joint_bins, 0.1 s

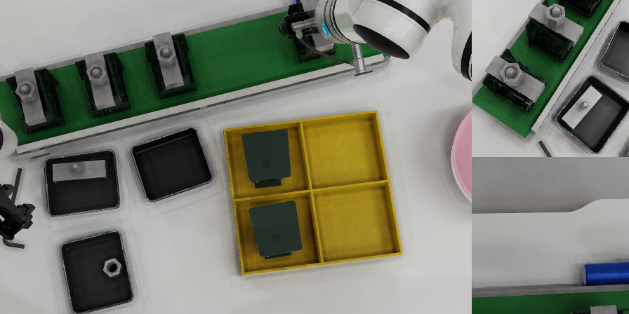R joints 71 98 -152 -42 71 47 46, 516 -142 93, 38 1 -92, 5 -100 0, 50. L joints -49 -66 151 78 -95 -47 24, 372 238 118, 14 -20 -97, -82 -57 0, 25. Camera 166 35 950, 23 -5 -97, -22 -97 0

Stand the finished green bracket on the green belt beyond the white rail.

128 130 128 132 129 127 126 162 128 128 128 128 128 128 128 101
